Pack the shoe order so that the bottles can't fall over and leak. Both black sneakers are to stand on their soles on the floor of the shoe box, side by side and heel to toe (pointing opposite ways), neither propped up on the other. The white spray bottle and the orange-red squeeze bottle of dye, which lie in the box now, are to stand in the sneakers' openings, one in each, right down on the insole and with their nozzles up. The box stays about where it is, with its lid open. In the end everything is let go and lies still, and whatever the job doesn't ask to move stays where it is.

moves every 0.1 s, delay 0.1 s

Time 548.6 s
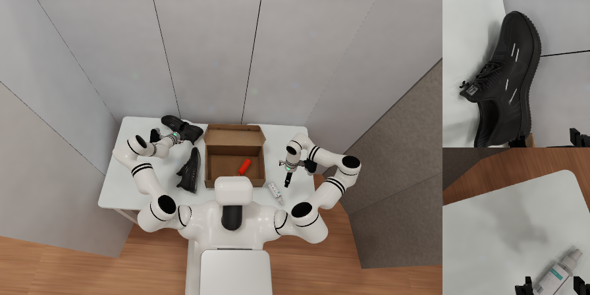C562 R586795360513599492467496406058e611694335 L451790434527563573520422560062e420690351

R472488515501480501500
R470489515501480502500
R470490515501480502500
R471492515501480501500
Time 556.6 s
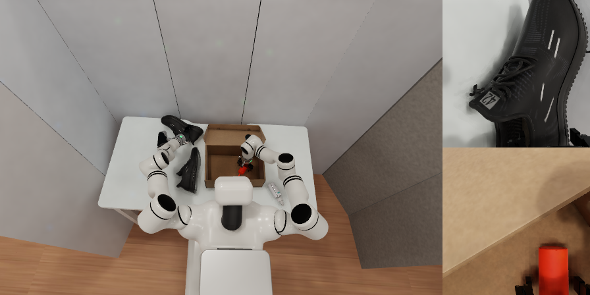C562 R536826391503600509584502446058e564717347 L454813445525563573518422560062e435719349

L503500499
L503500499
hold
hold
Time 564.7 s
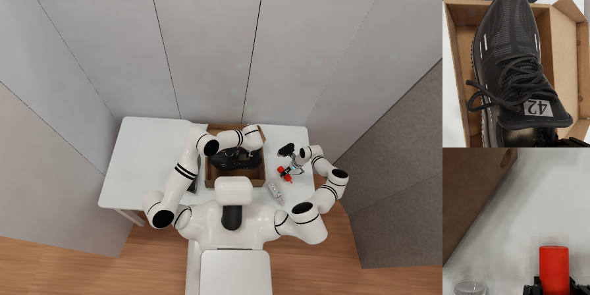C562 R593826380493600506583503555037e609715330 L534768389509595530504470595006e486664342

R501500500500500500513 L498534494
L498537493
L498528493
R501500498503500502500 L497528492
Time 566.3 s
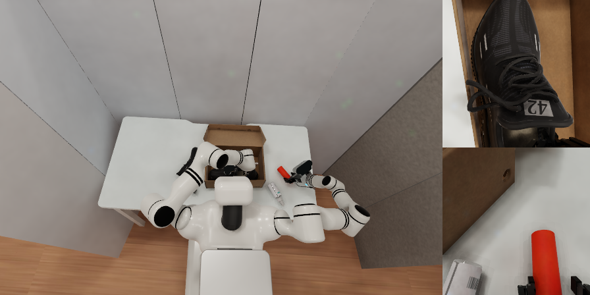C562 R598824376472586543582499557051e621721295 L534809382509596527505472596006e494690343

R501502491510501508500 L500512500
R500506487507503508500 L500511499499501501495
R496507487506502508500 L500509499
R498503492508501507500 L500509499499501501495
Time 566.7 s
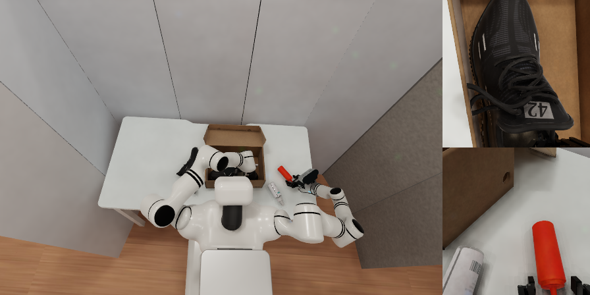C562 R600824373465577554582498557051e617729286 L535812382509596527507472596006e494695342

R498504490508501508500 L500509497
R496504493504501506500 L499507497
R496503495504501506500 L499507497499502501495
R499500496508500506500 L500508498498502501495
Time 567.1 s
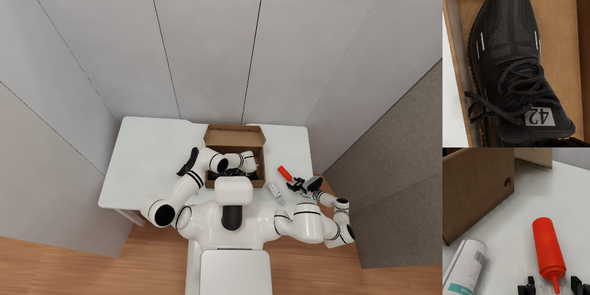C562 R601825370460568561583499556051e612735285 L536814382510596527508473596006e494698342

R498502496506501505500 L499507498
R494501499502501504500 L498505498
R495499503 L498503498
R498499502 L497503498
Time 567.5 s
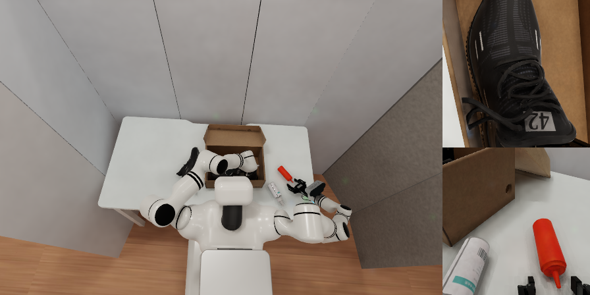C562 R601826369457562565583500555051e609737288 L537816382510596525510474596006e493701342

R497499502 L497502498
R497499501 L497502498
R498500501 L498502498
L498502499
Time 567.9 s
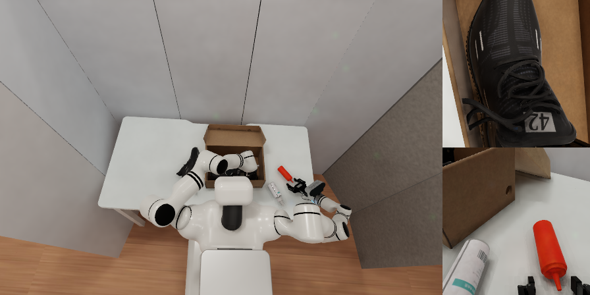C562 R601825369457562565583500555051e609738288 L537816382510596525510474596006e493701341

L498501499
L498501499
hold
hold
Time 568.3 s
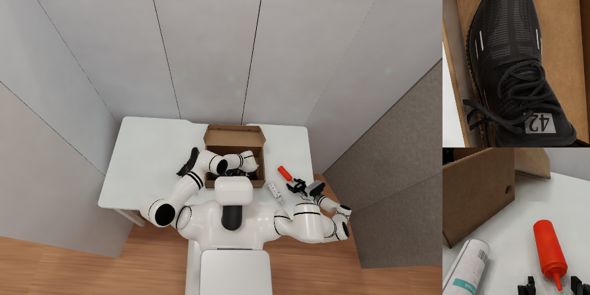C562 R601825369457562565583500555051e609738289 L536816382510596525509474596006e493701342

hold
R501500501500498500460 L499500500500501500527
R503499503500497500460 L499500500500501500527
R503498505500498500461 L501499501500500500520
R504498504501498500480 L503498503
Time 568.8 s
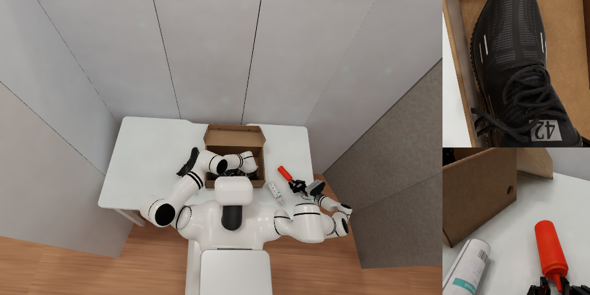C562 R601825370455562564582500557013e609737292 L535817381509597524510475596028e493700342

R503499501501498500495 L503488498
R501499502500500500495 L501479493
R500499501500500500495e501500497 L501467496
R501501498 L502461497
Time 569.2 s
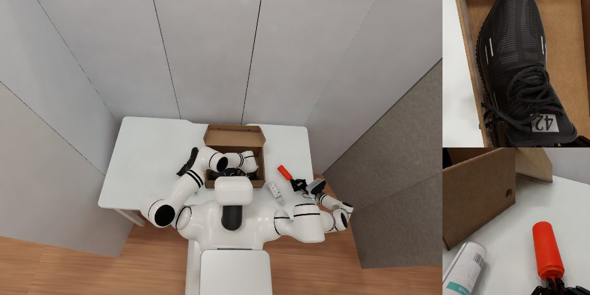C562 R601825372454561565581500558006e609737296 L535812379508597524510476597030e493694342

R502502497 L503467498
R500489500 L499462504501503498500
R500478500499500500495 L494455508500506498500
R498466499495503499495 L487453524499511496500
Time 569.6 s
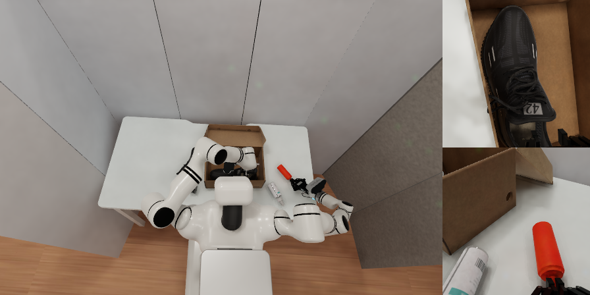C562 R600822372453561564581501558006e611735292 L534798377510597523513476596030e490680344

R494459500490506500495 L481457536498514495500
R489457505488507500495 L471462543498512495500
R488463506486509499495 L470465541497512495500
R490467508488507498495 L468474534498510494500
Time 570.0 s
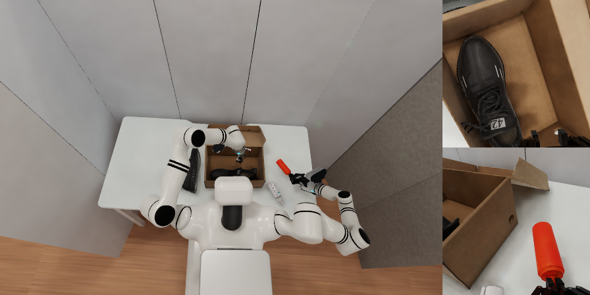C562 R593806373457569558587515547006e620723280 L527782388520597516536477591030e472672353

R492470510490505498495 L467483527499508494500
R495474511491505498495 L469488519499508496500
R494475511493505499495e511463525 L469491516499508495500
R492475512493506500495e507466525 L465494514500509494500
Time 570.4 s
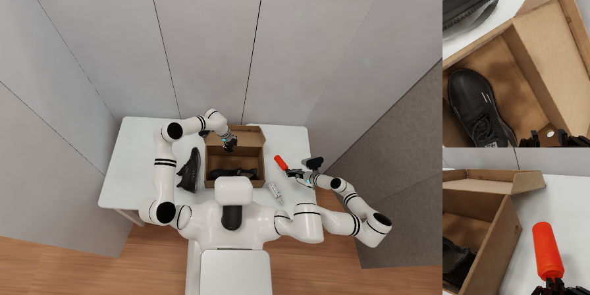C562 R587796375461578550591525532006e629704287 L515775397530595511549475584030e453674357

R490479509493506500495 L463497513500507494500
R489479510494506500495 L463499510501506494500
R489479511494507501495 L463502507501507493500
R488480511494507501495 L460503505501508493500
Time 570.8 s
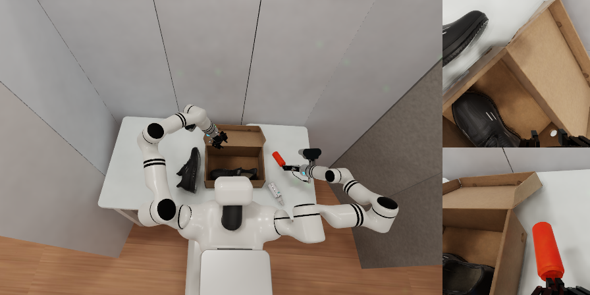C562 R581788378464582544593532517006e630692297 L502774400540592507559469575030e438678356

R488483508494508501495 L459506502501506494500
R487484507495509502495 L459508499502506494500
R486485507496509502495 L461508497503506494500
R493491505498504500495 L474505498501502496500
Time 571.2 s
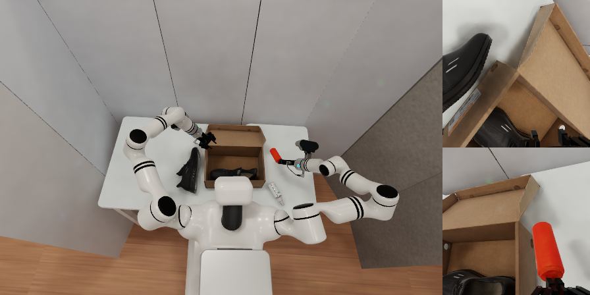C562 R575781380466585541593537499006e628685304 L488776400549587505565460565030e424684352

R493492505498504500495 L476506495501502496500
R490491505496510502495 L474506491504506494500
R485488506496509503495 L463511487504506494500
R492493504498504501495 L475508491502502496500
